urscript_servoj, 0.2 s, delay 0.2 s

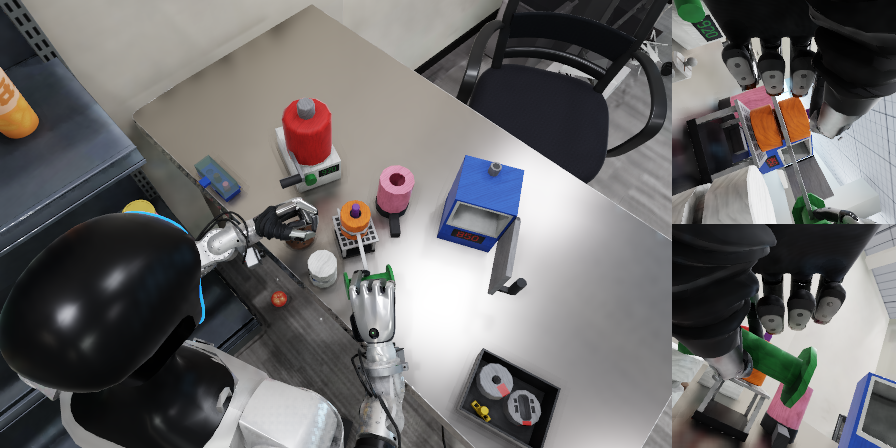R joints 13 -25 2 -12 -92 -4 -46, 249 -168 81, 69 34 -64, -56 -31 -77, 20, tips 14 -88 135, 13 -122 135, 15 -88 86, 26 -92 78, 38 -100 70. L joints -40 32 -40 15 -17 -24 2, 300 -61 115, -30 -95 7, 95 -29 12, 0, tips 10 96 125, 8 111 123, 11 95 81, 26 99 78, 41 102 69. Camera 1 -184 781, 43 13 -89, 28 -96 0
servoj([0.2275, -0.4288, 0.0303, -0.2038, -1.6081, -0.0742, -0.8025]) # right
rq_move(199) # right
set_thumb([0.014, -0.088, 0.135]) # right
set_index([0.013, -0.122, 0.135]) # right
set_middle([0.015, -0.088, 0.086]) # right
set_ring([0.026, -0.092, 0.078]) # right
set_little([0.038, -0.100, 0.070]) # right
servoj([-0.6901, 0.5618, -0.7002, 0.2591, -0.2998, -0.4222, 0.0302]) # left
rq_move(255) # left
set_thumb([0.010, 0.096, 0.125]) # left
set_index([0.008, 0.111, 0.123]) # left
set_middle([0.011, 0.095, 0.081]) # left
set_ring([0.026, 0.099, 0.078]) # left
set_little([0.041, 0.102, 0.069]) # left

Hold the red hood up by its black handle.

servoj([0.2209, -0.4300, 0.0316, -0.2008, -1.5973, -0.0700, -0.8133]) # right
rq_move(255) # right
